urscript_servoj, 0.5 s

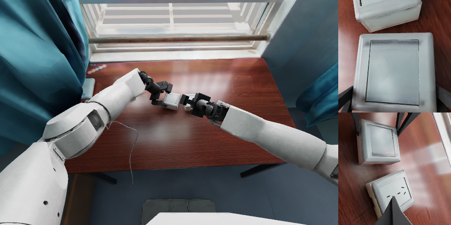R joints -35 -40 70 95 -10 -35 2, 603 -49 119, 66 35 -67, 75 -35 56, 0. L joints 50 21 -71 -40 7 -16 59, 679 77 35, -4 -62 -79, -96 24 -14, 89. Torso joints -200. Base. Head 0 61. Camera 158 61 824, 48 0 -88, 0 -100 0
servoj([-0.6071, -0.6960, 1.2199, 1.6525, -0.1756, -0.6125, 0.0435]) # right
rq_move(255) # right
servoj([0.8710, 0.3749, -1.2447, -0.7019, 0.1148, -0.2846, 1.0232]) # left
rq_move(2) # left
set_torso([-0.200])
set_base([0.000, 0.000, 0.0000])
set_head([0.0006, 1.0720])

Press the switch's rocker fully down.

servoj([-0.5365, -0.5757, 1.2059, 1.5959, -0.1431, -0.6350, -0.1479]) # right
servoj([0.9106, 0.2775, -1.2473, -0.5096, 0.1399, -0.3059, 1.1549]) # left
rq_move(0) # left
set_base([0.000, 0.000, -0.0001])
set_head([0.0000, 1.0741])
